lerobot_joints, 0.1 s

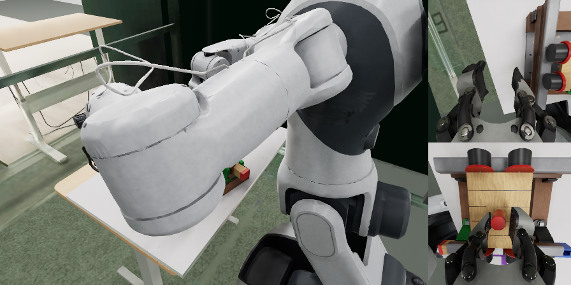R joints -16 -77 2 -93 -25 6 60, 354 141 185, 13 49 -86, 97 -25 0, 29. L joints 25 -4 -12 -118 6 16 -40, 408 349 217, 48 -12 -87, -26 -97 0, 39. Camera -114 660 698, 44 -67 -60, -83 -55 0
{"right_j1.pos": -15.8, "right_j2.pos": -77.2, "right_j3.pos": 2.1, "right_j4.pos": -93.4, "right_j5.pos": -24.5, "right_j6.pos": 6.2, "right_j7.pos": 59.6, "right_grip.pos": 24, "left_j1.pos": 25.3, "left_j2.pos": -4.4, "left_j3.pos": -12.5, "left_j4.pos": -117.6, "left_j5.pos": 5.7, "left_j6.pos": 16.5, "left_j7.pos": -40.1, "left_grip.pos": 33}

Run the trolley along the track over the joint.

{"right_j1.pos": -14.7, "right_j2.pos": -77.2, "right_j3.pos": 3.2, "right_j4.pos": -89.3, "right_j5.pos": -23.5, "right_j6.pos": 2.4, "right_j7.pos": 58.9, "right_grip.pos": 23, "left_j1.pos": 25.3, "left_j2.pos": -4.4, "left_j3.pos": -12.5, "left_j4.pos": -117.6, "left_j5.pos": 5.7, "left_j6.pos": 16.5, "left_j7.pos": -40.1, "left_grip.pos": 33}
